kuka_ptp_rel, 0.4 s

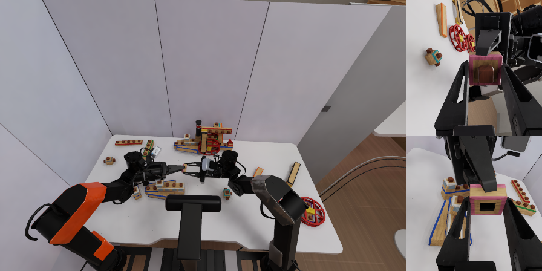R joints 38 109 -55 -52 49 -25, 285 49 209, 5 100 -4, 94 -3 33, 30. L joints -26 90 -37 -46 -47 -59, 284 63 214, 29 -95 -11, -34 -21 92, 31. Camera -100 -13 808, 70 -1 -72, 3 -100 4

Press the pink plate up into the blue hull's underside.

R: PTP_REL {A1 -0.04, A2 0.05, A3 0.02, A4 -0.22, A5 0.05, A6 0.15}
R: GRIP(0.0)
L: PTP_REL {A1 -0.03, A2 -0.02, A3 0.00, A4 -0.01, A5 0.06, A6 -0.06}
L: GRIP(53.6)
